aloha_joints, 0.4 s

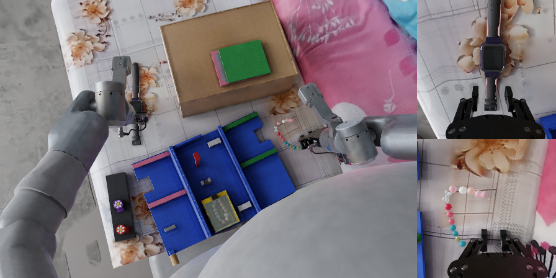R joints 39 58 -98 -92 92 12 -30, 317 -290 13, 34 5 -94, 14 -99 0, 18. L joints -51 18 82 -50 -94 49 28, 494 141 44, 18 -4 -98, -25 -97 0, 39. Camera 130 51 1026, 25 -8 -96, -31 -95 0
[-0.892, 0.318, 1.428, -0.870, -1.646, 0.849, 0.490, 0.56, 0.675, 1.004, -1.718, -1.599, 1.612, 0.212, -0.526, 0.25]

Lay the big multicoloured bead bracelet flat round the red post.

[-0.892, 0.318, 1.428, -0.870, -1.646, 0.849, 0.490, 0.58, 0.677, 1.012, -1.717, -1.608, 1.612, 0.216, -0.524, 0.00]
